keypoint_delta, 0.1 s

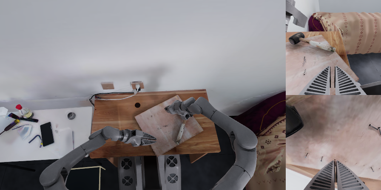R 162 1260 556, -34 88 34, -71 0 -71, 3. L 64 1211 308, 84 54 1, 2 0 -100, 11. Camera 1302, -1 88 47, 100 1 0

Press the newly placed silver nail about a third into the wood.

R501502500497501497503501503 L500500500500500496500500505
